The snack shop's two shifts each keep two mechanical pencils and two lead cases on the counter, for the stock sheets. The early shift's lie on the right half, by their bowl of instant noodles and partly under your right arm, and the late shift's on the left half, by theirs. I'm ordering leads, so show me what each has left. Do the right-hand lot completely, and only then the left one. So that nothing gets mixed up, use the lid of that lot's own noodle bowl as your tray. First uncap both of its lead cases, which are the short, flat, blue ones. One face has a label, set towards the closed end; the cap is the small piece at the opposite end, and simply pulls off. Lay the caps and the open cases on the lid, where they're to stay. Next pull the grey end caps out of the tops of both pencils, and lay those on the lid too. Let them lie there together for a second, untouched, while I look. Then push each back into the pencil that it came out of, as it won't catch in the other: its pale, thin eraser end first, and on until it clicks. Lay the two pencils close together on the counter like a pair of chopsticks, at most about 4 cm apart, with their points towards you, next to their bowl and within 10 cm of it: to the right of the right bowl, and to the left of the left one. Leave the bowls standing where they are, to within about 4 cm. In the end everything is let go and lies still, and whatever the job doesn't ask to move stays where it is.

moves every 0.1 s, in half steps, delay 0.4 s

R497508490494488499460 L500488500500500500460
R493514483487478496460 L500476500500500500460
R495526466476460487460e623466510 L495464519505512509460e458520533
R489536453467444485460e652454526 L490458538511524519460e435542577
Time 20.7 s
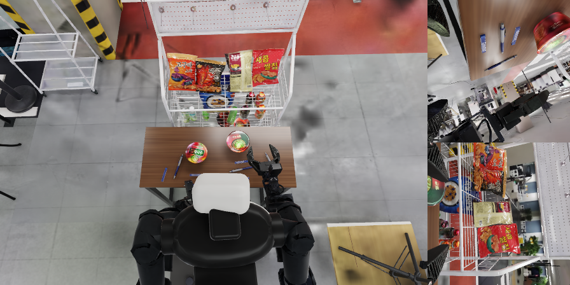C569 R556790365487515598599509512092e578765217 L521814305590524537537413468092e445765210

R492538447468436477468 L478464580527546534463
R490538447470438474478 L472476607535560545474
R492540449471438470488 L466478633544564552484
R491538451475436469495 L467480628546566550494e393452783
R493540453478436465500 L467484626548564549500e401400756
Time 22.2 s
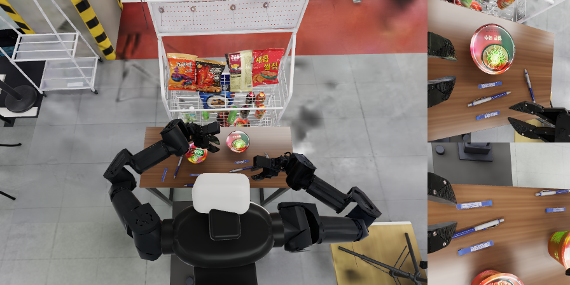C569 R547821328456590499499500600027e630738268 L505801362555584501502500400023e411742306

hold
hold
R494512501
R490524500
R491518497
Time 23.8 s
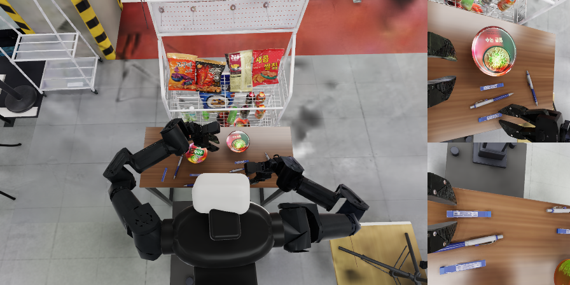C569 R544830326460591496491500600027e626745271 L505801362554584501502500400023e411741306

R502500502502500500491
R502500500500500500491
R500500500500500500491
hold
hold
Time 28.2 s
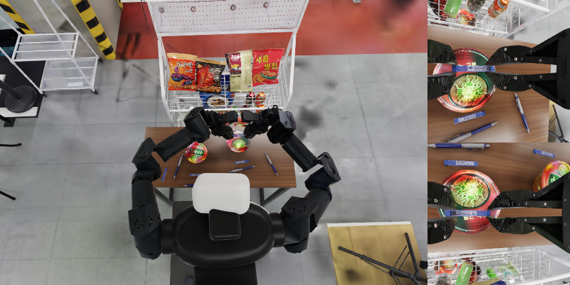C569 R540809380459591499498500600010e605747305 L524809379552585501502500400009e435740318

L484502498
L490500498e488490502
L491498497e488490504
L492498501
hold
hold
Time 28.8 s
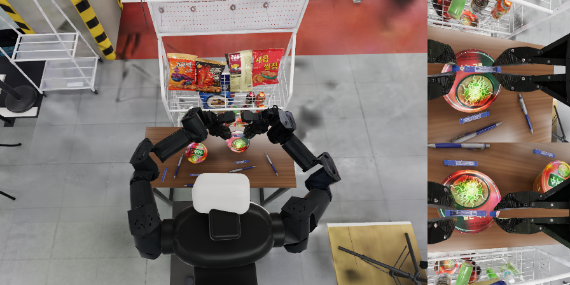C569 R540809380459591499498500600010e605747305 L521810379552585501502500400010e433740317

hold
R500508502 L502504502
R502514502 L502510502
R502516500500502498491 L502516502
R500514498 L504512499
R498514498 L504512499
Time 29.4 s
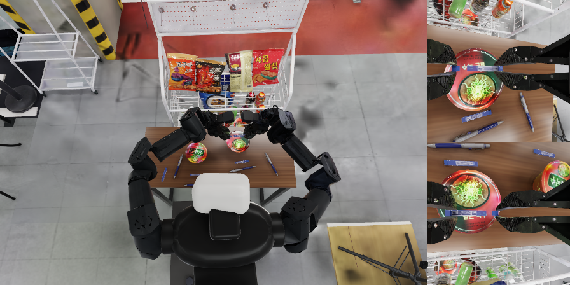C569 R541809380459591499497500600010e605747305 L520810379552585501501500400010e432739317

R500516500 L502514502
R502514498 L502514500
R502510498500500500514 L500508500500500498514
R500506498500500500508 L502502500500500498509
R502504498500500500506 L500502500500500500507
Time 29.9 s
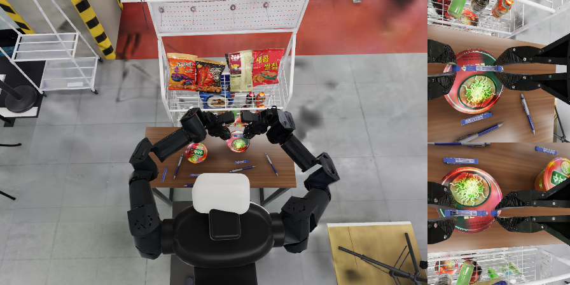C569 R541812380460591499498500600010e604748305 L521813380552585501502500400010e433740317

hold
hold
hold
hold
hold
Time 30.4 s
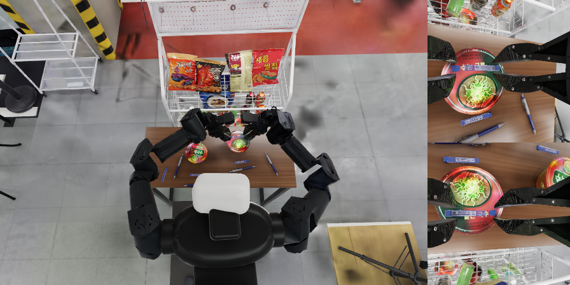C569 R541813380459591499498500600017e604748305 L521813379553585501501500400017e433740317

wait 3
R500486500 L500486500
R500472500 L500472500
R512472488501500504505 L505472481500498500506
R527480476501500508505 L508484462500496500506
R555486449498500514500 L517494423500494500505
R568484431499500520500 L520496394498490502500
R564486444500502516500 L528496376498492500500
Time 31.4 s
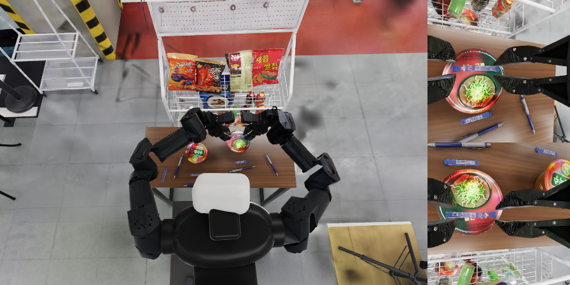C569 R541809379458591499498500600018e607747302 L521810379552585502503500400018e432741316

R544490457500500512500 L530496378500492500500
R517496477499500506500 L518528408498494500500
R509500493 L518556434498498498500
L507564469
L506558483
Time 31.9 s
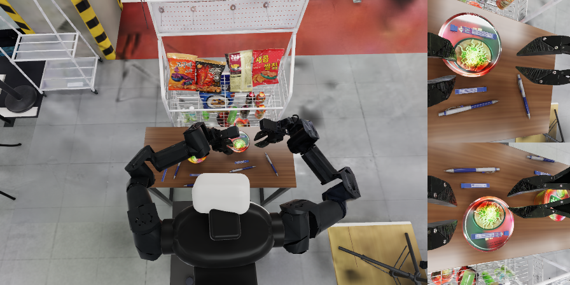C569 R555805366446584499498500600021e620744289 L525811354549587507512501401022e428750309

L500532498
L497512496
hold
hold
hold
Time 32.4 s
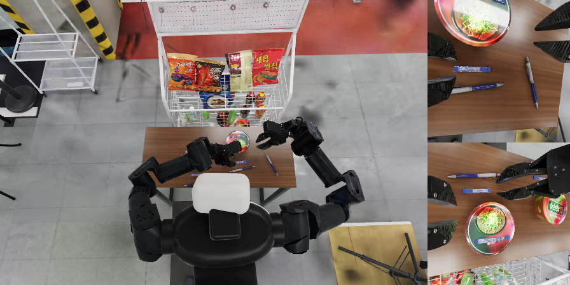C569 R555805365446584499498500600021e621743287 L526822348549587507513500401022e429756303

hold
L508510501
L514520502
L512518500
L510516498
L510516502
L510518500
L508516499
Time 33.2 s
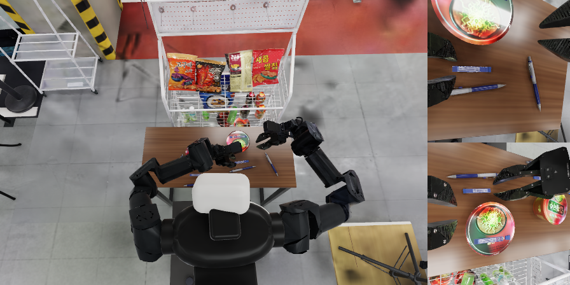C569 R555805365446584499499500600021e621743287 L528825348549587507513500401022e430757303

L508516499
L508512499
L506512499e501494508
L504512499e501494506
L500508500500502500478
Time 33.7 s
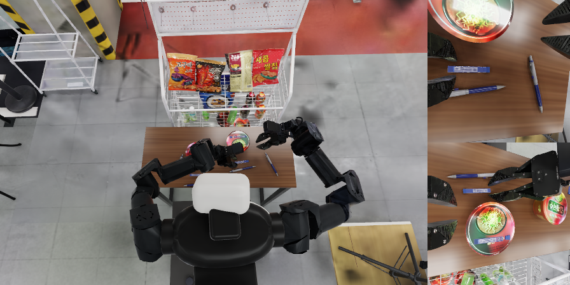C569 R555805365446584499499500600021e621743287 L530828349550587507513500401022e432758303

L498504502500500500478
L498502500500500500484
L498502500498500500491
L498502500498500502491
L498502500500500502491
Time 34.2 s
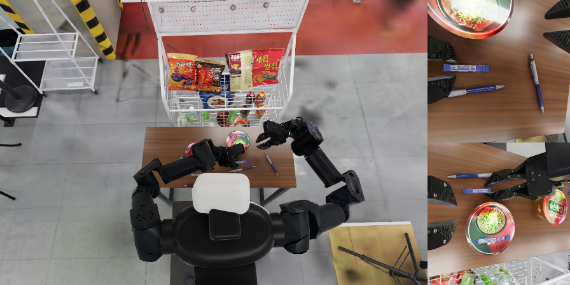C569 R555805365446584499499500600021e621743287 L531830348550586507513500401010e433758303

hold
hold
hold
hold
R479506505 L500490498
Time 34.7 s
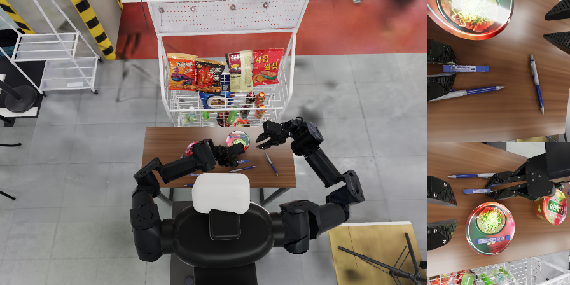C569 R555805365446584499499500600021e621744287 L531830349550587507513500401010e433757303

R455512511 L500478498
R441512513500498498500 L500444502
R444510515 L503412506
R465504507 L502400524502502498491
R490500502 L497404535502506498491
R503498504 L483438571502510498491
R503498504 L471470600502514498491
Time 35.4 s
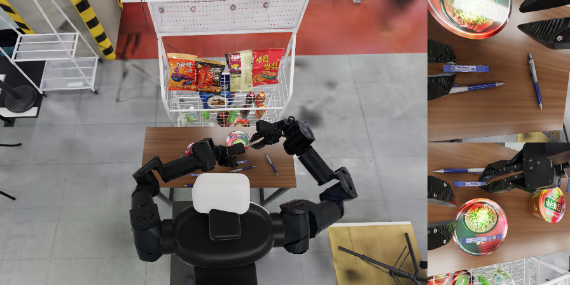C569 R545808367447585499498500600021e617747290 L530822348548587506513500401010e432754306

R503498504 L462498595502510502491
R502498502 L472500569502508502491
R502500502 L489498532
L496496515
L504496501
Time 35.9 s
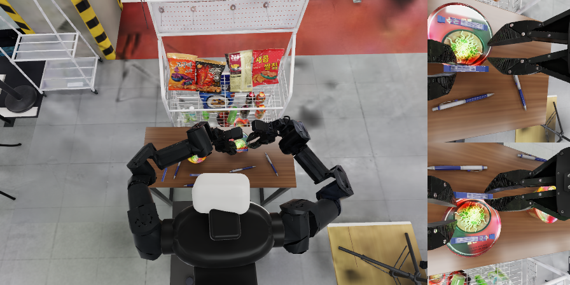C569 R544808367446584498498501600021e615748292 L525810365550586501503499400010e430743314

L504496501
L504494501
L504494501
L504496501
L502498500
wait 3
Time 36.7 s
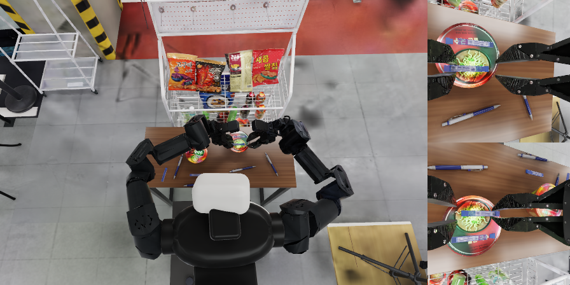C569 R544808367447585498498501600021e615748292 L524810367550587500501500400010e430740316

R494504499502500498500
R488510498
R481508497
R481508497500500498500
R488504500500500498479
R492500499500500500479
R496498501500500502485
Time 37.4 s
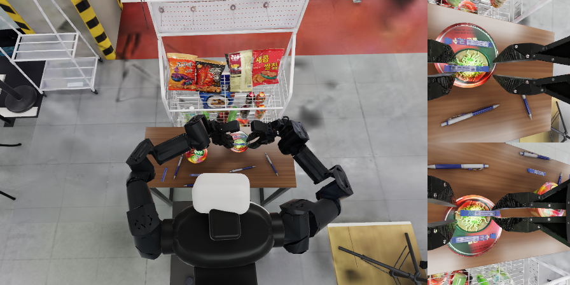C569 R543809367448585499498500600021e614749292 L524810367550586500501500400010e430740316

R496498499500500502492
R498500500500500502492
R496500501500500500492
R502500500
R506500499
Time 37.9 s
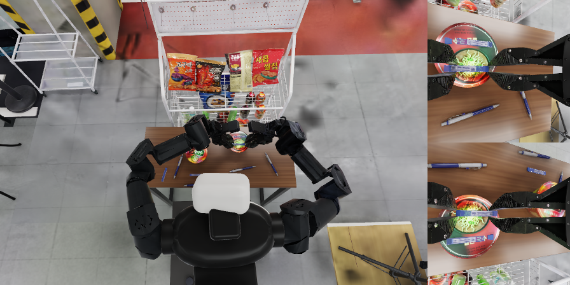C569 R542810367449586499498500600010e613749293 L524809367550586500501500400010e430740316

R510500498
R516500500
R516500500
R514500500
R512500498
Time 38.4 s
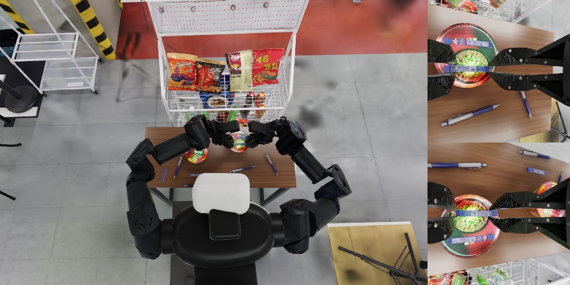C569 R542810367449586499498500600010e614749293 L524809367550586500501500400010e430740316

R510502498
R506502499
hold
hold
hold
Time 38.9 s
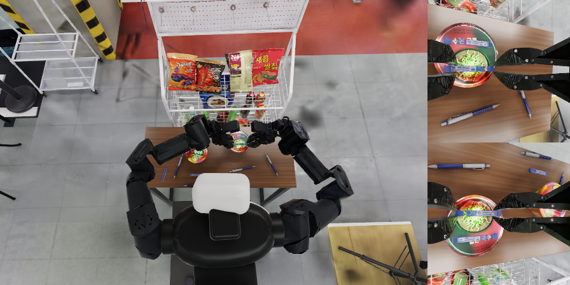C569 R545809368449586500498499600010e615748292 L524809367550586500501500400010e430740316

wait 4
R500506500 L502506500
R500510500500500502491 L502512500500500502491
R498514500 L504516497
R498510500 L506512497
R496510501 L504512497
R496512501500500502491 L504512497
R496510501 L504510497
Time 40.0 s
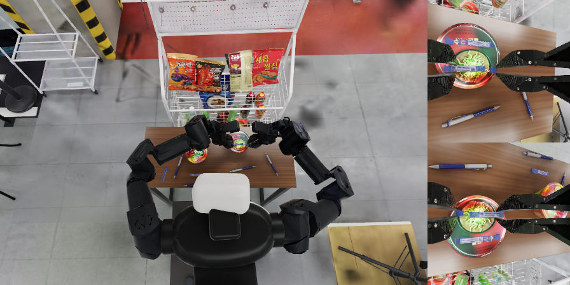C569 R545811367448585499498500600010e615749291 L524811367549587501502500400010e430741316

R496506501500500502514 L504506497500500502514
R494500501500500502509 L504502499500500500508
R496500501500500500507 L502500500500500500506
hold
hold
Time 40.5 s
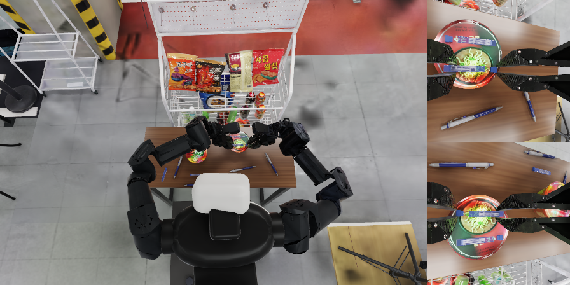C569 R545813367447585499498500600013e615749291 L525814367549587501502500400013e431742316

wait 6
R500486500 L500484500
R500472500 L500470500
R501476482500496498506 L501472482500502498505
R502486463501492496506 L499482464499502496505
R498500423501484492505 L495484426499500494500
